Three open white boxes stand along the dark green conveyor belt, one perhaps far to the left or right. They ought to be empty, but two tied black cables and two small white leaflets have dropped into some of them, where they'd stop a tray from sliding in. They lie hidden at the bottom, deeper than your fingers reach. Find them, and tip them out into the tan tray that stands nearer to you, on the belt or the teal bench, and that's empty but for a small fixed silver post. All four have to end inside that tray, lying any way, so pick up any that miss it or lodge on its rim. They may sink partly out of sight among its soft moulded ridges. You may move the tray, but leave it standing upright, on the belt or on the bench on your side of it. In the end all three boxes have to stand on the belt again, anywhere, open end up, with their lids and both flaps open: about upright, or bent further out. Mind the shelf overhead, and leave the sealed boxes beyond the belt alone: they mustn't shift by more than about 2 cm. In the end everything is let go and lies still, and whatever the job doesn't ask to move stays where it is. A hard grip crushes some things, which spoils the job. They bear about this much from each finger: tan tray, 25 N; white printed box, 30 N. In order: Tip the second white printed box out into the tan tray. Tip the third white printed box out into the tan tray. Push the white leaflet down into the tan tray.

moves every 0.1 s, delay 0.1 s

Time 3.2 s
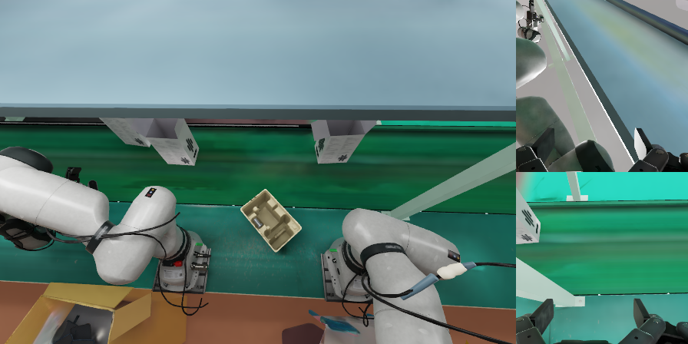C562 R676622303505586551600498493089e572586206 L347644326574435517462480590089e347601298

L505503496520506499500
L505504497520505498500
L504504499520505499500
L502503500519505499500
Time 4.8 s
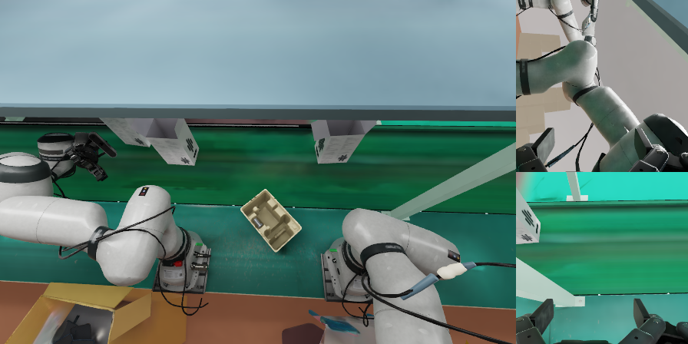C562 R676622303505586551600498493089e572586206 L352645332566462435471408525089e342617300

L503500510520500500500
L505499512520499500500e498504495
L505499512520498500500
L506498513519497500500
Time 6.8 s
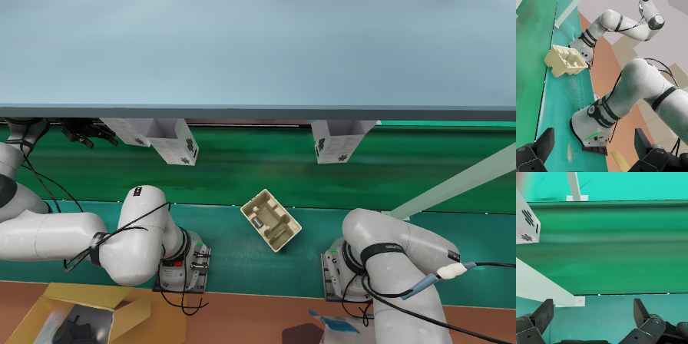C562 R676622303505586551600498493089e572586206 L363641354576528442478427436089e341613291

hold
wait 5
L507499510509497500500
L514498520517494500500
L519498524520494502500
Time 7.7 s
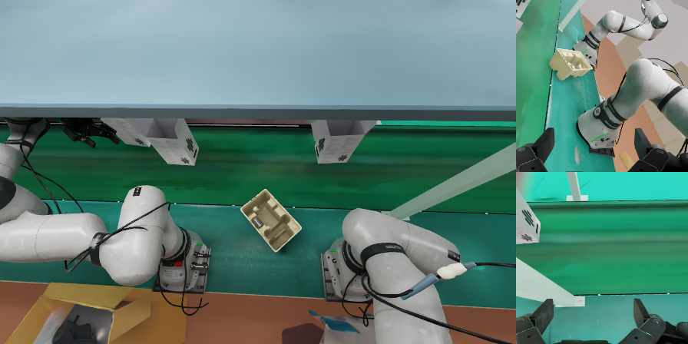C562 R676622304505586551600498493089e572586206 L365641358578532447479433429089e341613289

L520499523519495502500
L522504526518496503500
L524506525518496503500
L525511522517498505500
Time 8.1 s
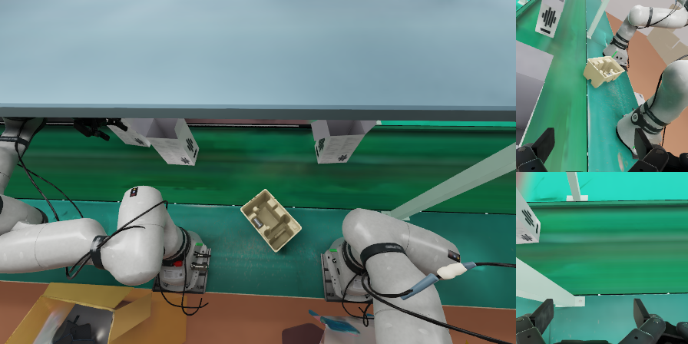C562 R676622303505586551600498493089e572586206 L372640367580546462486452413089e341613282

L525514520516498505500e501498484
L525520518514500507500e501496486
L524522515513500508500
L523524512513501510500
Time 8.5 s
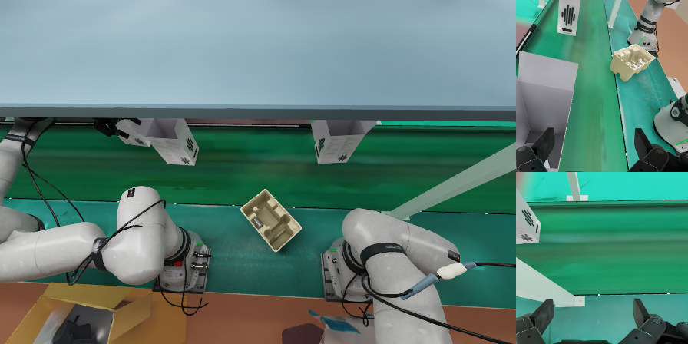C562 R676622303505586551600498493089e572586206 L383647377576561477491475404089e341613276

L521523510512501510500
L514516504507501507500e502495490
L511512504506501506500e503492492
L508512504506501507500
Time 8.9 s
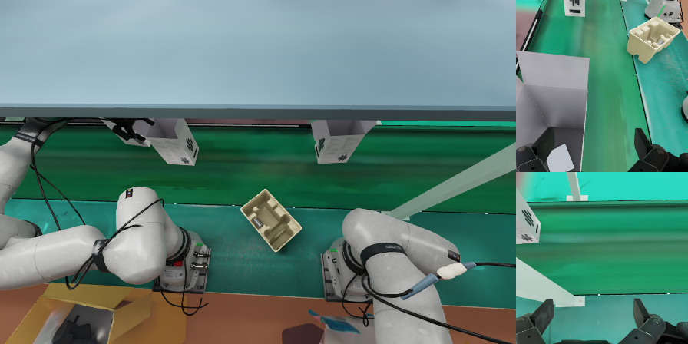C562 R676622303505586551600498493089e572586206 L391654381567573486491489401089e341613271

L511513503505500508500
L508509501503500505500
L504507502503500504500
L503506502503500504500
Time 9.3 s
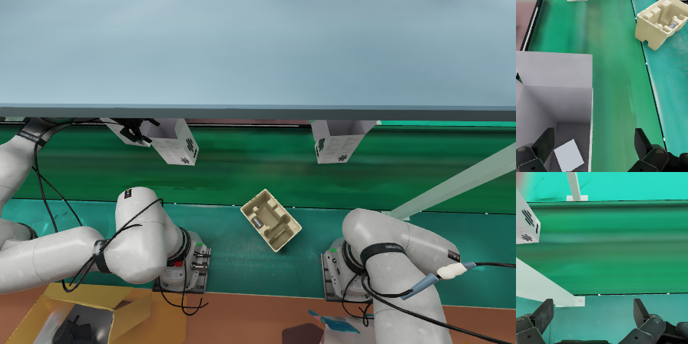C562 R676622303505586551600498493089e572586206 L394658382561579490491494401089e342611269

L506506501503500505500
L505506501502500505500
L505506501502500504500
L505506502502501504500
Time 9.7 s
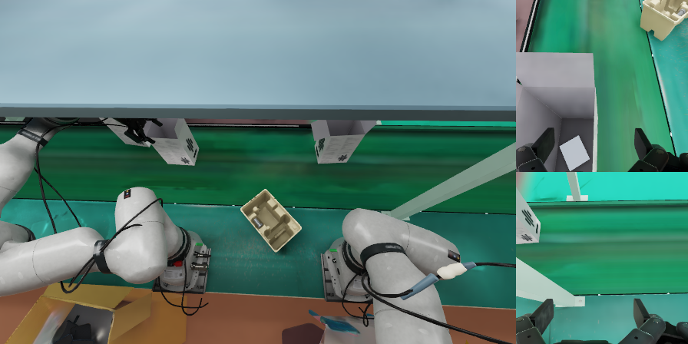C562 R676622303505586551600498493089e572586206 L396660383555583494491499400089e342610268

L503505500
L500502500
hold
hold
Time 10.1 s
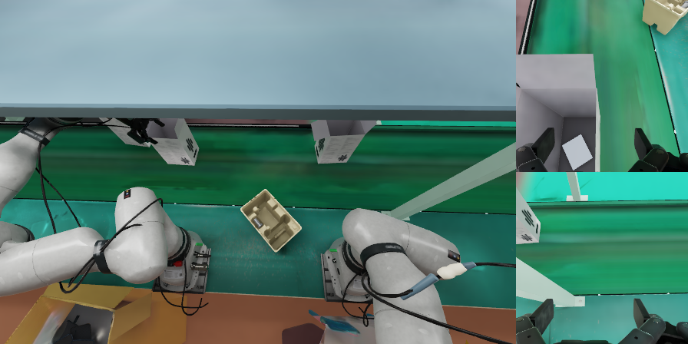C562 R676622303505586551600498493089e572586206 L397662383552585495490501401089e342610268

hold
hold
L500507499499499501464
L500513499500499501464
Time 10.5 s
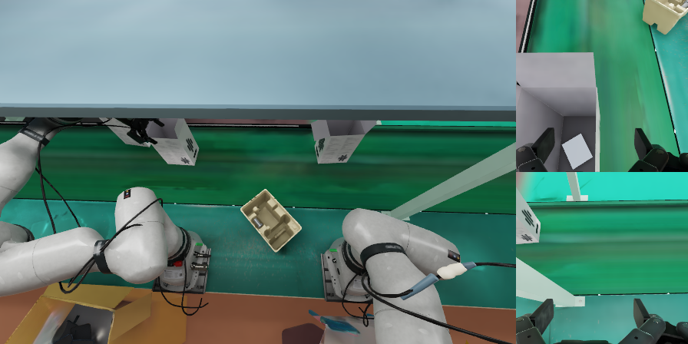C562 R676622303505586551600498493089e572586206 L397662383552585495490501400089e342609268

L500516500500500502467
L499516500500500502477
L499509501500500501487
L500508501500500501484
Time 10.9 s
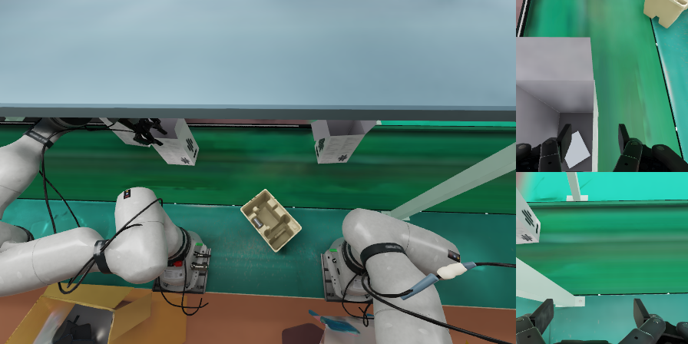C562 R676622303505586551600498493089e572586206 L397667383550586495490500400055e342610268

L500509501500500502487
L500510501500500502489
L500506501
L499505500500499501487
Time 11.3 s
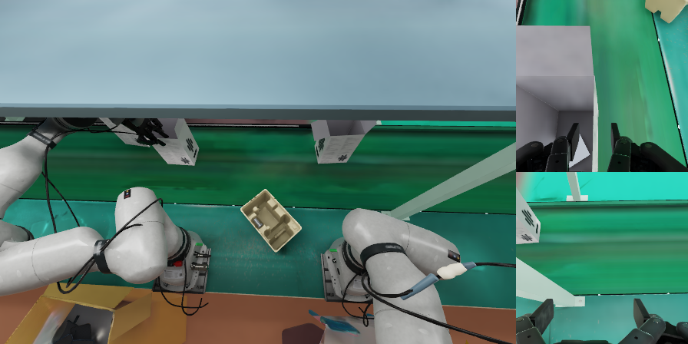C562 R676622303505586551600498493089e572586206 L397671383549587494490499401040e342610268

L499507500500499501487
L500509500500499501489
L500509501
L499505501
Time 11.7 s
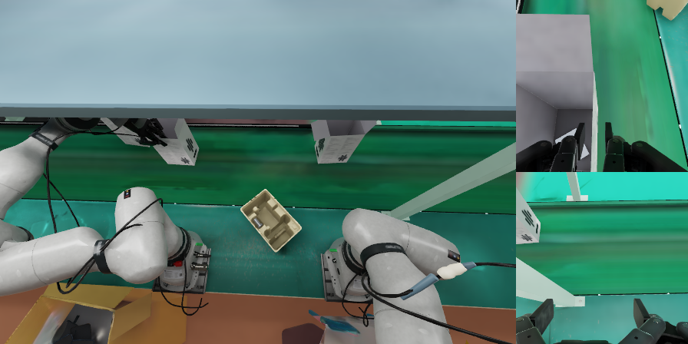C562 R676622303505586551600498493089e572586206 L397673383548587494491499400027e342610268

L500502500500500501474e501495499
L500500500501500501474e501495499
L500500500501500500477
L500500500500500499487
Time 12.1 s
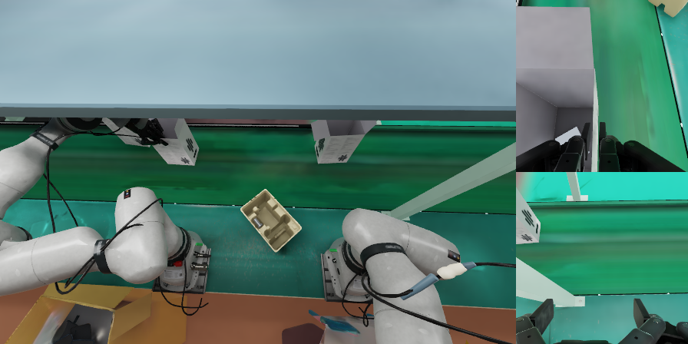C562 R676622303505586551600498493089e572586206 L397674383547588495491499400009e342609268

hold
hold
hold
hold
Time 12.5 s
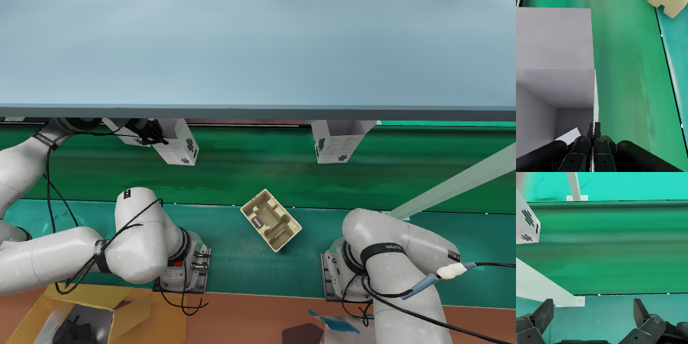C562 R676622303505586551600498493089e572586206 L397674383548588495491499400003e342609268

hold
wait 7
L500500500500500500514
L500500500500500500511
L500500500500500500510
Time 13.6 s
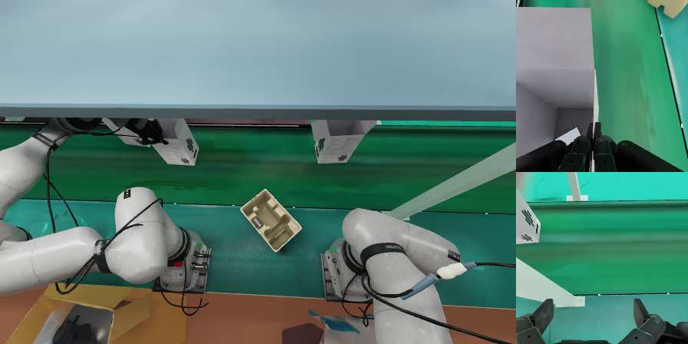C562 R676622303505586551600498493089e572586206 L397674383548588495491499400004e342609268

hold
hold
hold
hold
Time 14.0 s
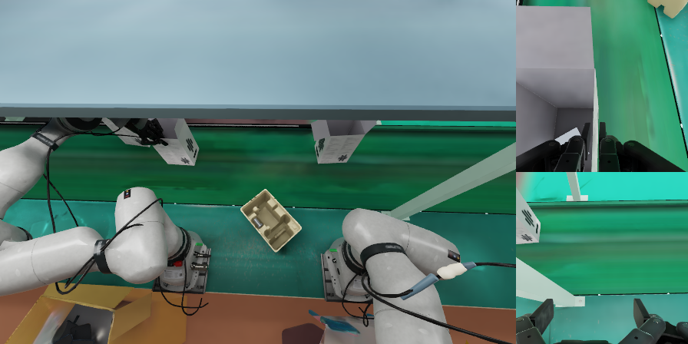C562 R676622303505586551600498493089e572586206 L397674383548588495491499400014e342609268

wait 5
L500500500500500500487
L500500500500500500487
L500500500500500500490
hold
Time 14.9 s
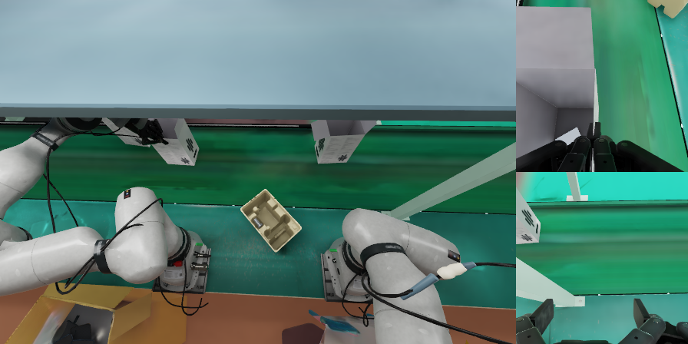C562 R676622303505586551600498493089e572586206 L397674383548588495491499400003e342609268

hold
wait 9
L504492500501494499497
L508484501502488498497
L507487499502491499497
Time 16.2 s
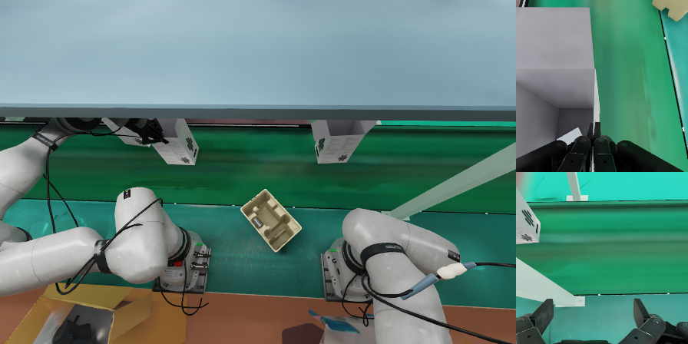C562 R676622303505586551600498493089e572586206 L397673384548588496494499400003e342609268

L502496497
hold
L501501503
hold
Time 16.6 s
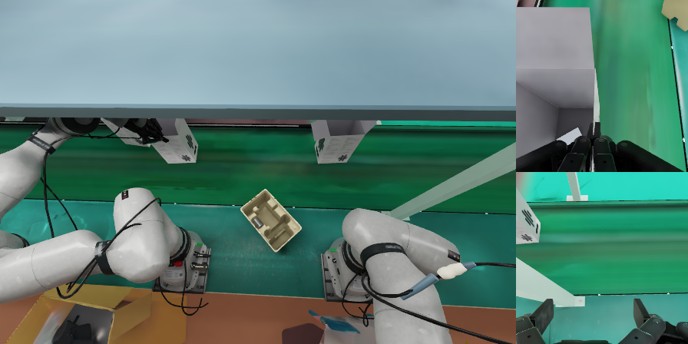C562 R676622303505586551600498493089e572586206 L399670383549587502502501400003e343609263

hold
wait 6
L500499501499494499497
L500498501499488499497
L508492500500488497497
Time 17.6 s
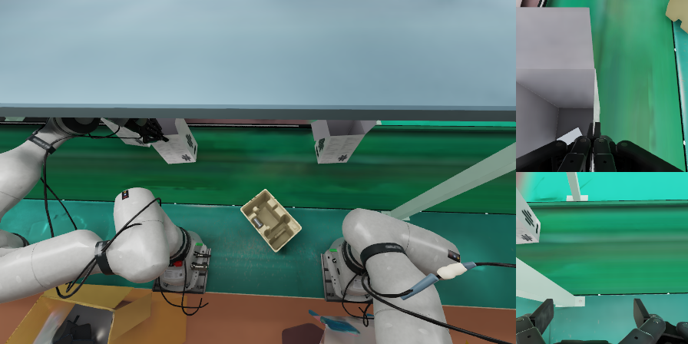C562 R676622303505586551600498493089e572586206 L398670384549587503505500400003e343609264

L515486499500489497497
L523479501499490495497
L527478501498490495497
L532481499497491493497
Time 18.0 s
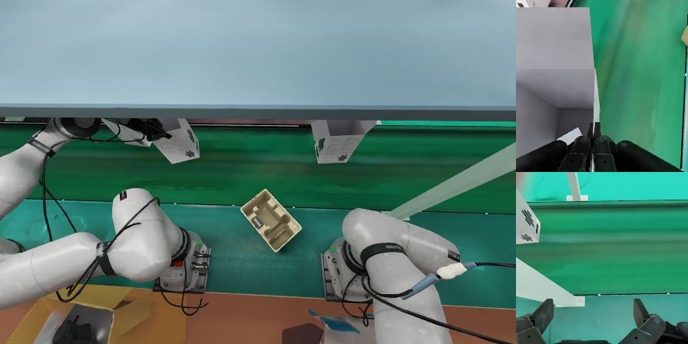C562 R676622303505586551600498493089e572586206 L405664385553584511523498403003e345608259

L534484497496492492497
L533485496495493492497e502494500
L533486495494493492497e502492503
L535488494492493492497
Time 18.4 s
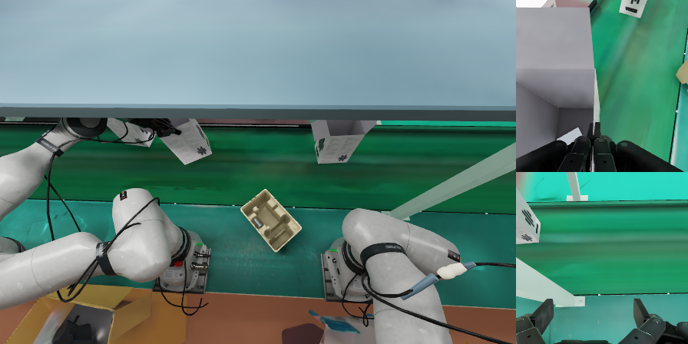C562 R676622303505586551600498493089e572586206 L416658384559579512533490406003e345607260

L535490493492494492497
L534491492492495493497
L534491490491496493497
L534491488490496493497
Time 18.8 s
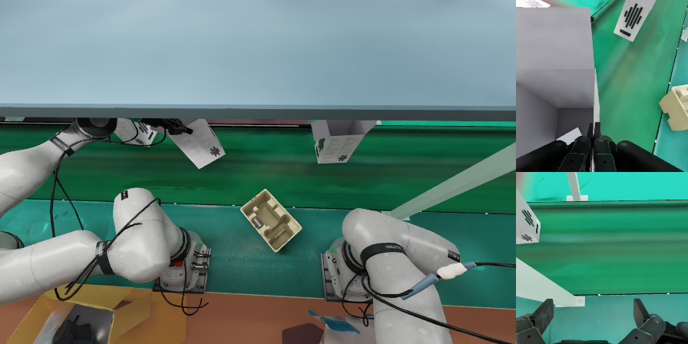C562 R676622303505586551600498493089e572586206 L432654381567573508539474412003e345605263

L533492487490496493497
L533492486490497493497
L533492485490497493497
L532492485490497494497e501494507
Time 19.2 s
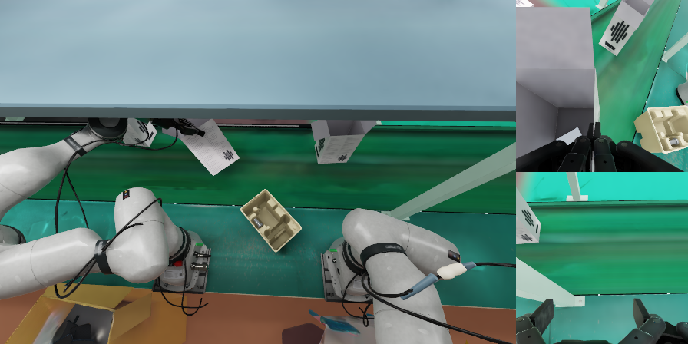C562 R676622303505586551600498493089e572586206 L444652377573568502540459418003e344604266

L532491483489498494497e501494508
L531492482489498494497
L530491482489499494497
L530492480489499494497
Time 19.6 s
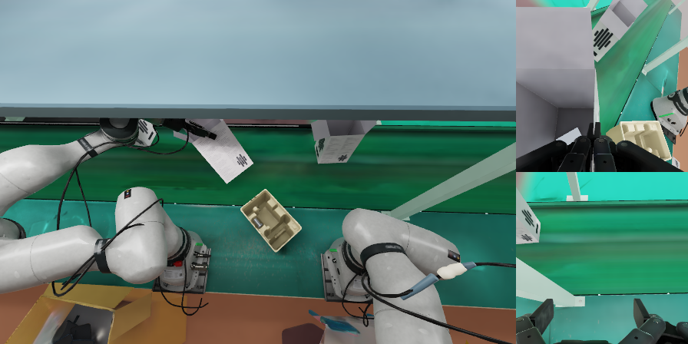C562 R676622303505586551600498493089e572586206 L458648369580560494538442428003e344603270

L530491480489500494497
L529491479489500495497
L529491478488501495497
L528491478488501495497
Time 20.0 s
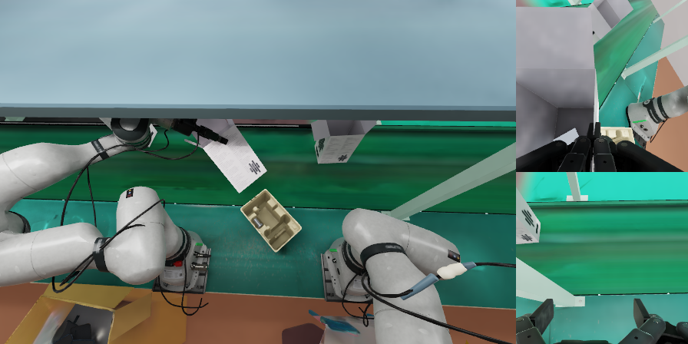C562 R676622303505586551600498493089e572586206 L470646361584552485534428439003e344603274

L528492477488501495497
L527494476488501495497
L527494475489501495497
L527496475489502496497
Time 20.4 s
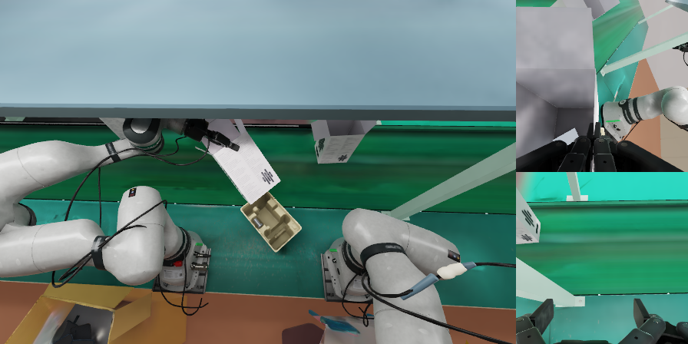C562 R676622303505586551600498493089e572586206 L482643351586544475528417452003e343605280

L526497474489503496497
L526498475489503496497
L525500475489502497497
L524502473489503498497
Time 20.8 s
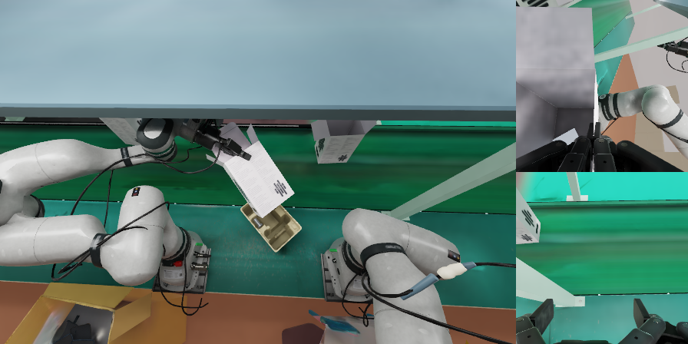C562 R676622303505586551600498493089e572586206 L491643342587536466523410463003e343606287

L523503473490503498497
L523504473490503498497
L523504472490503498497
L522504472490503499497
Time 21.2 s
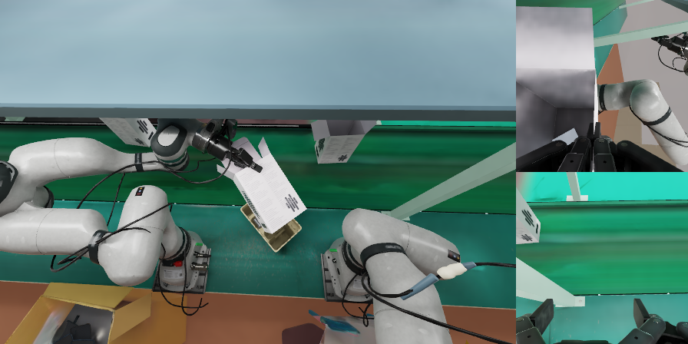C562 R676622303505586551600498493089e572586206 L501645330586528457519405477003e344608297

L522504473490503500497
L522505472489503500497
L522505472489503500497
L522505472489503501497
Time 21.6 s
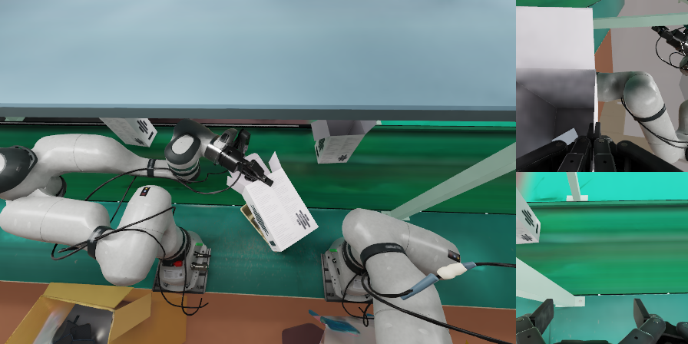C562 R676622303505586551600498493089e572586206 L510648318584521449519402491003e347609309

L521503471488503502497
L521503471488502502497
L521502471487502503497
L521502471486501504497e521506533
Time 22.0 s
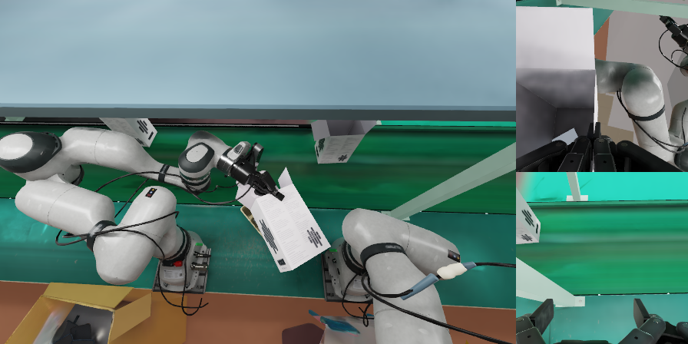C562 R676622303505586551600498493089e572586206 L519650306581515443523403506003e354612322

L520501473486501506497e523503531
L517500477488500507497
L513499483491500506497
L510496487490499506497
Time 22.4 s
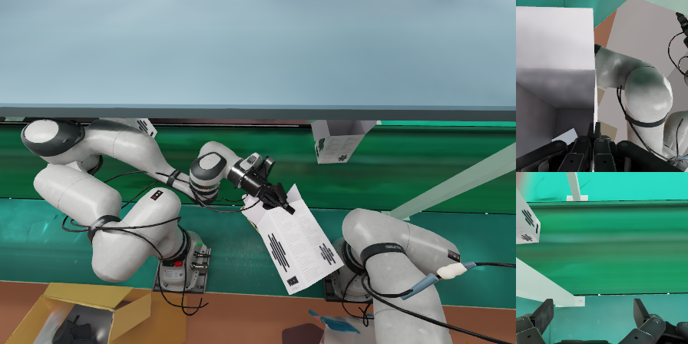C562 R676622303505586551600498493089e572586206 L526652296579512440532408523003e362613334

L508495488490500507497
L507496489492500506497
L506497492493500505497
L505498493491499505497
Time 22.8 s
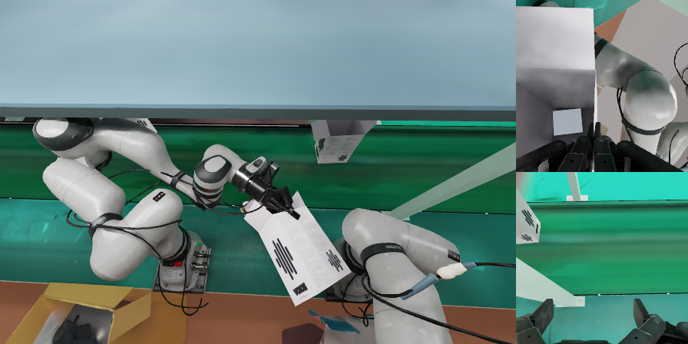C562 R676622303505586551600498493089e572586206 L529651292578512439539414533003e367613338

L504496493489499506497
L504495494490500506497e507498505
L504495494488500507497e508495505
L504495495485500509497
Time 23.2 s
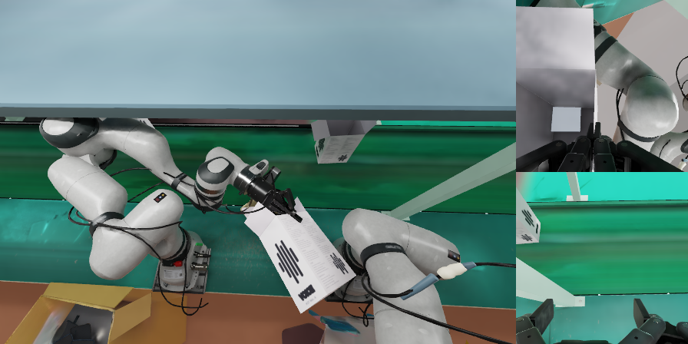C562 R676622303505586551600498493089e572586206 L531651290578510438547425547003e370614341

L502496496491500505497
L501496498
L500497499
L499498498
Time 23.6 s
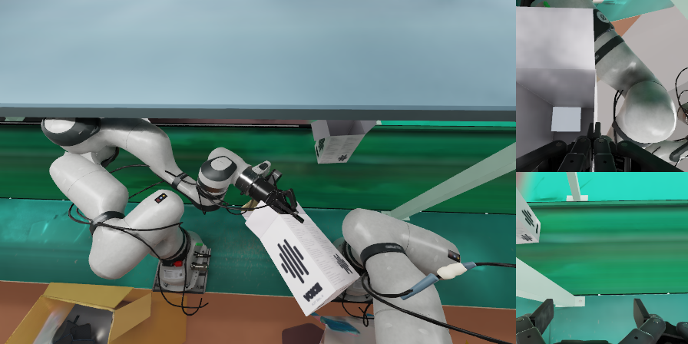C562 R676622303505586551600498493089e572586206 L532650289578509438551433554003e372613342

L499498498
L499498499
L500498500
L500498500
hold
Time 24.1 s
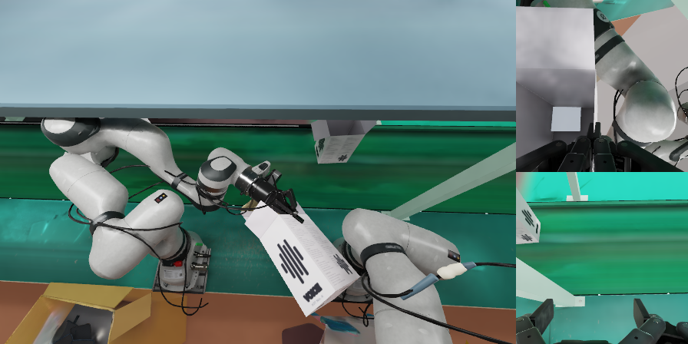C562 R676622303505586551600498493089e572586206 L531650289578509438551433554003e371613342

hold
hold
hold
hold
hold
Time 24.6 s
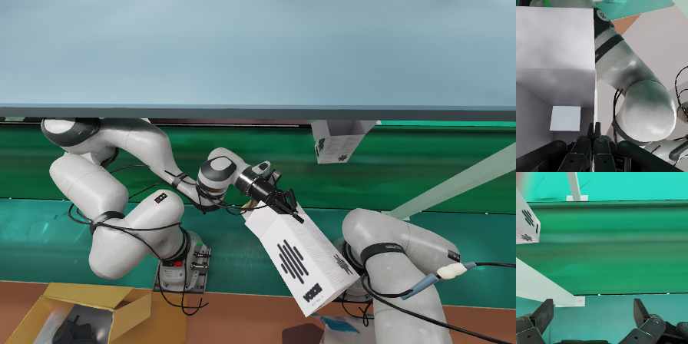C562 R676622303505586551600498493089e572586206 L531650289578509437551433554003e371613342

hold
hold
Le497514501
Le494529502
Le493533502
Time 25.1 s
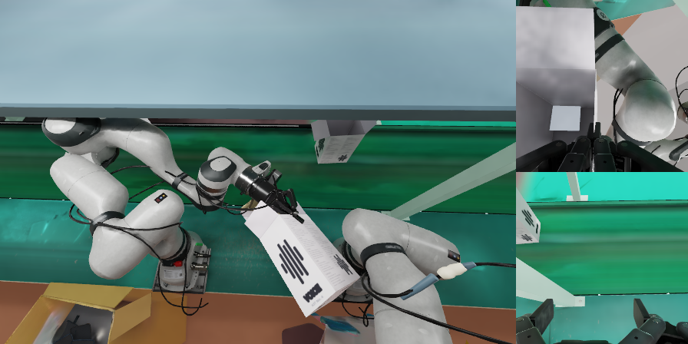C562 R676622303505586551600498493089e572586206 L532650289577509437551433554003e371614342

hold
hold
hold
hold
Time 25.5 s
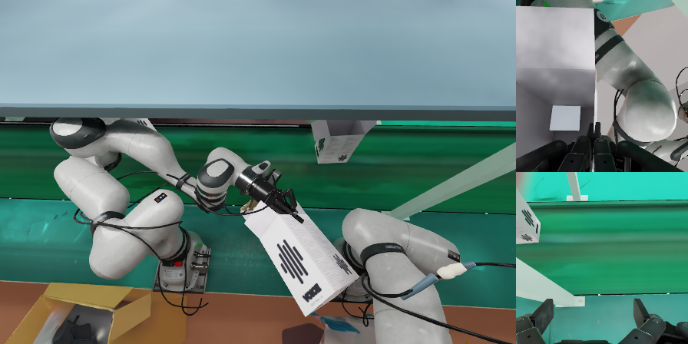C562 R676622303505586551600498493089e572586206 L531650289577509437551432553003e370620342

hold
hold
L503502502493501503497
L506503504487501506497
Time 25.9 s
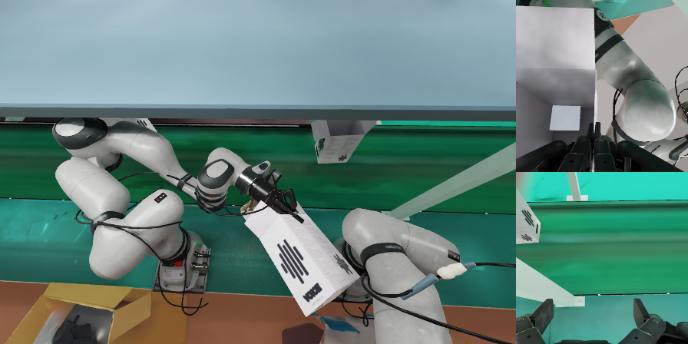C562 R676622303505586551600498493089e572586206 L531650289577509437551433554003e369621342

L507502506486503505497
L506499506487504505497
L501496505489507503497
L499495505491508501497
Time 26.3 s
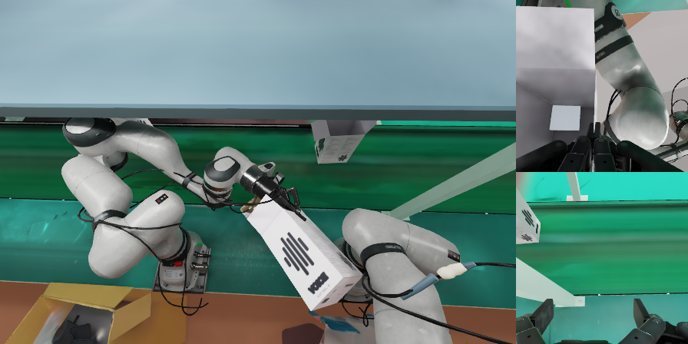C562 R676622303505586551600498493089e572586206 L534650291574502433559450563003e373624345

L496495502492509500497e507491504
L496494502492509499497e509491505
L495493501492509497497
L495493503491509496497
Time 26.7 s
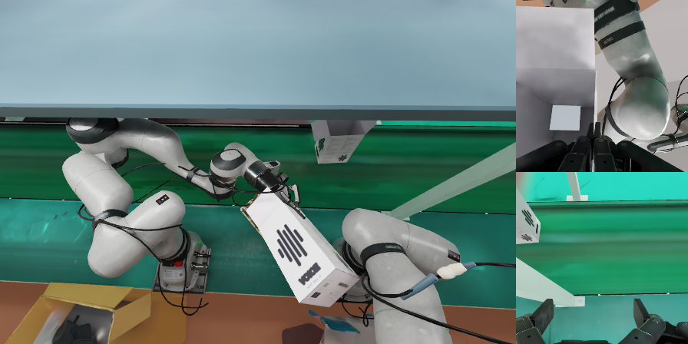C562 R676622303505586551600498493089e572586206 L532648291566494425566457562003e375622346

L494494503489509495497
L494493503489508495497
L494494505488507496497e511507507
L494494505488507496497e512504507
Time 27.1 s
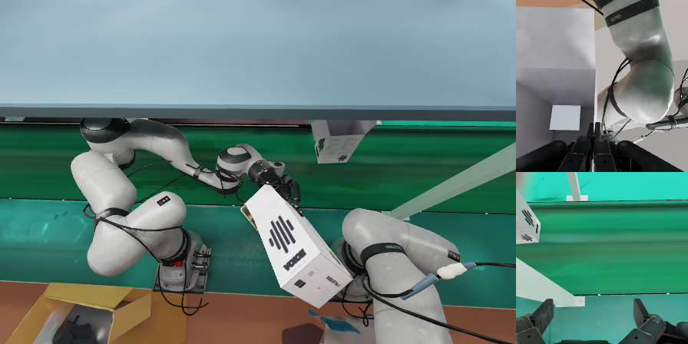C562 R676622303505586551600498493089e572586206 L530645292556479420571461559003e378627349

L496494507487506496497
L498494507487505496497
L498494506487503497497e511507506
L497496506489502498497e511497505
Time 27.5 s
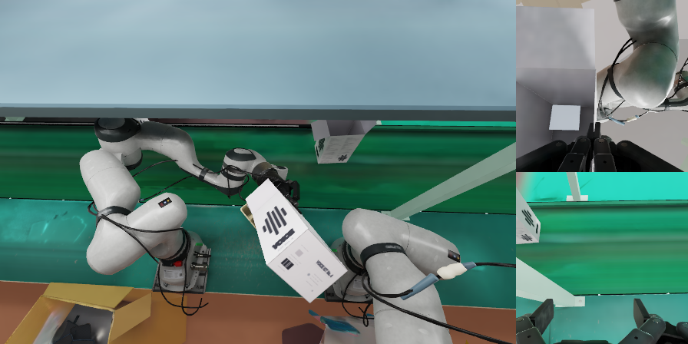C562 R676622303505586551600498493089e572586206 L528642294547462421574469559003e382632352

L498496506491502498497
L499496506491502498497
L500499505494501498497e507502503
L499500502e504494502
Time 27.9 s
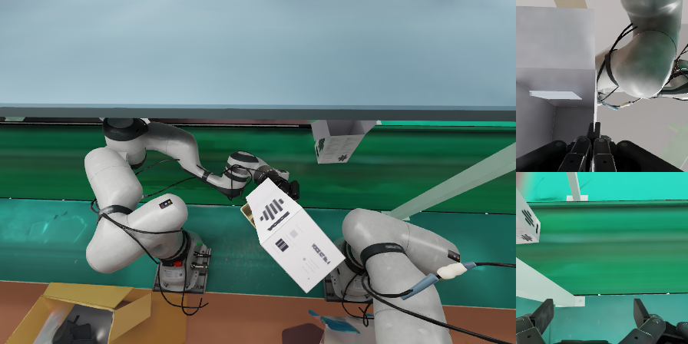C562 R676622303505586551600498493089e572586206 L528641296544449426575476561003e386633353

L499498501
L500498500
hold
hold
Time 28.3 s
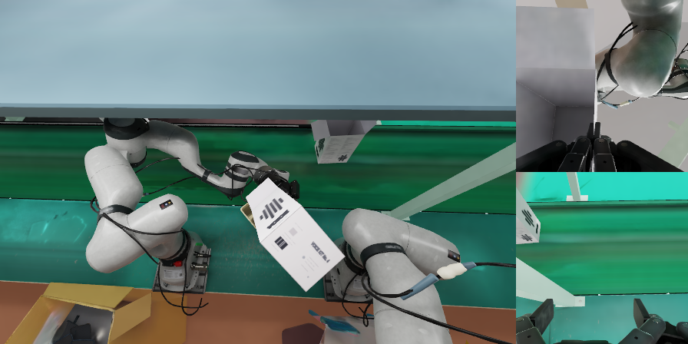C562 R676622303505586551600498493089e572586206 L528641296543448426576476561003e387632354

hold
hold
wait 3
L488498509506498498497
L475495517511496495497
